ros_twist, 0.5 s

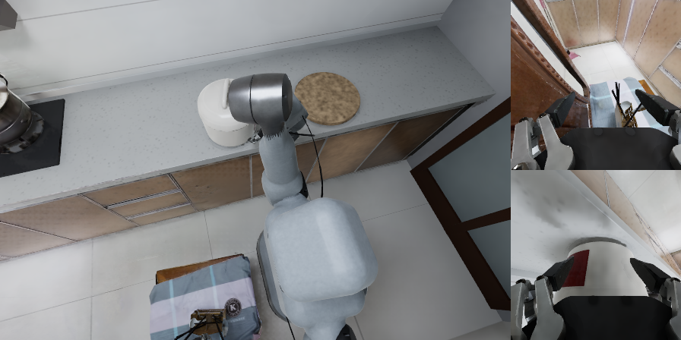R 26 -559 464, 38 -43 -82, 75 66 0, 99. L 424 220 323, 81 -10 -58, -15 -99 -3, 100. Camera 147 25 1382, -9 -40 -91, -98 21 0

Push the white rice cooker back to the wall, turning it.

right_twist: {linear: {x: 0.040, y: -0.037, z: 0.002}, angular: {x: 0.00, y: 0.00, z: -0.02}}
right_gripper: {position: 0.100}
left_twist: {linear: {x: 0.000, y: 0.000, z: 0.000}, angular: {x: 0.00, y: 0.00, z: 0.00}}
left_gripper: {position: 0.100}
